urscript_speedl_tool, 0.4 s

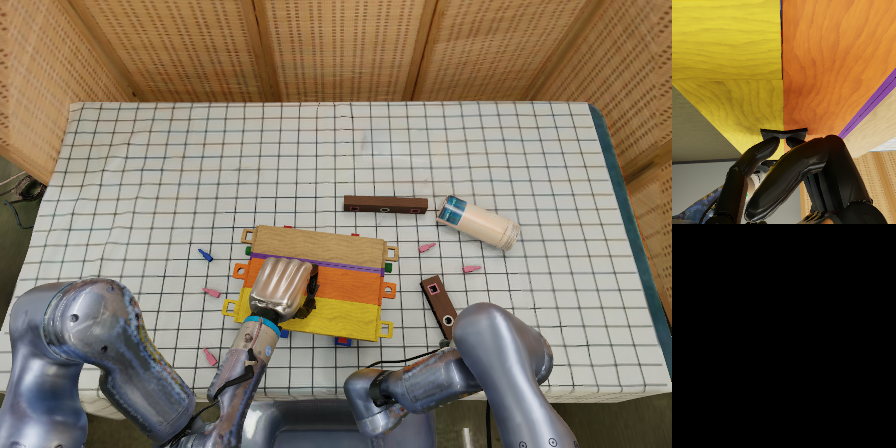R 238 804 84, -21 86 46, 93 2 37, 59, tips -26 92 120, -40 139 137, -40 85 90, -52 87 72, -66 87 59. L -47 697 144, 63 77 -7, 14 -2 99, 7, tips 13 98 103, 38 109 132, 33 85 81, 45 87 64, 61 89 53. Camera 850, -1 93 38, 100 1 0

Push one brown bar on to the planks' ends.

speedl(in_tool([-0.011, 0.001, 0.033, 0.01, 0.00, -0.02]), a=5) # right
rq_move(116) # right
set_thumb([0.000, 0.000, 0.000]) # right
set_index([0.000, 0.000, 0.000]) # right
set_middle([0.000, 0.000, 0.000]) # right
set_ring([0.000, 0.000, 0.000]) # right
set_little([0.000, 0.000, 0.000]) # right
speedl(in_tool([0.000, 0.001, -0.001, 0.00, 0.00, 0.00]), a=5) # left
rq_move(245) # left
set_thumb([0.000, 0.000, 0.000]) # left
set_index([0.000, 0.000, 0.000]) # left
set_middle([0.000, 0.000, 0.000]) # left
set_ring([0.000, 0.000, 0.000]) # left
set_little([0.000, 0.000, 0.000]) # left
